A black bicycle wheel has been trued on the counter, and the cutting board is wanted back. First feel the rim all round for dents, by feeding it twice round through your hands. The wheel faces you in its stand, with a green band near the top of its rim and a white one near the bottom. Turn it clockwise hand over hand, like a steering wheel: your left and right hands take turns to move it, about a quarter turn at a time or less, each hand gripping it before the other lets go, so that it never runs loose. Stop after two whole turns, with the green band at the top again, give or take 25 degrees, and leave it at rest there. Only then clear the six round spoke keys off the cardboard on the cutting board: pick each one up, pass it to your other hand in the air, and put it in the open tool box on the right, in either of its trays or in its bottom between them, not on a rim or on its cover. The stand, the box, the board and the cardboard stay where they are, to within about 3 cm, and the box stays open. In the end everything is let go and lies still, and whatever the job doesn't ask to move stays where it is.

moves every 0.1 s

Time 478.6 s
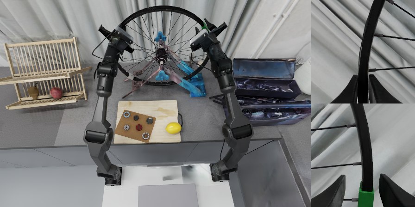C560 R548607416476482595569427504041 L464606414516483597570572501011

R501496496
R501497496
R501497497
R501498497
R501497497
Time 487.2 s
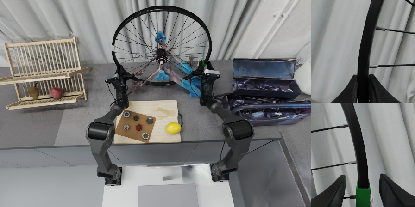C560 R569663416505473596597525502042 L447671416489478597595469504011

hold
hold
R500503492
R498505483
R498502471499500497500 L498491500500500503491
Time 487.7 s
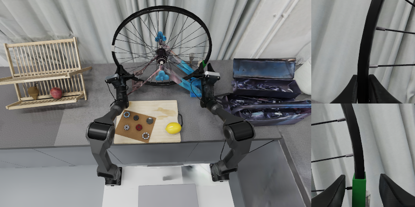C560 R569665413504475597597524502042 L447671416489478597595469504011

R496495463501500495500 L496483499500500507491
R498470467501499485500 L493469498500500513491
R500449475501499476500 L491454497501500519491
R498435484500500467500 L492438497503499526491
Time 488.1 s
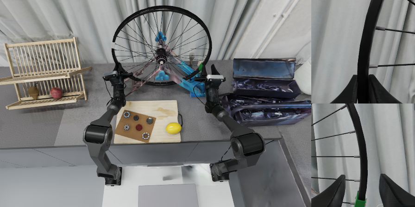C560 R569654402499472596600507503042 L445664416493479598598481504010

R494431491499500462500 L495430496503499530491
R485429498498501459500 L500425495503499532491
R479429503497502458500 L505425495503499532491
R476437507497502462500 L512426495503499531491
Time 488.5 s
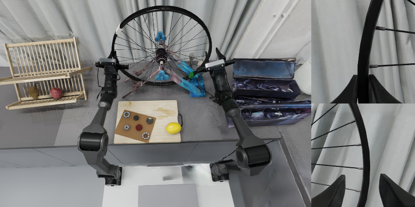C560 R563627401486473595592462503042 L445642416501479598598517503010

R475445509497502467500 L517429495503499530491
R475461510497501474500 L524433495503498529491
R477475513496500480500 L528436495502498528491
R480485514496500485500 L530445495502500525491
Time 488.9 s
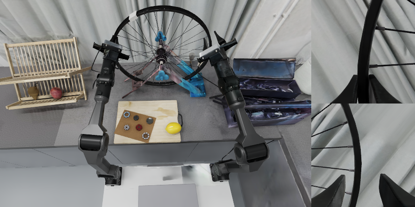C560 R556610401479476595576435501042 L452620416508481598585552503010

R483487514497500488500 L529453496502501521491
R488494511497500493500 L525465497502502516491
R492501508497499497500 L521473497502502512491
R494505506 L512483498501502505491
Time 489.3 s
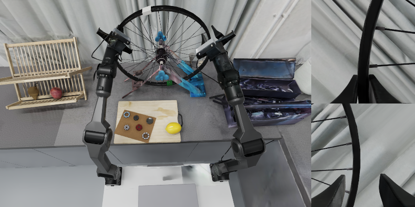C560 R553606403477479595569427500042 L461609416514483598572569502010

R495506506 L506491499
R495505506498498503500 L503495499
R495504505498498503500 L501496499
R496504504498499503500 L501496500501501497491
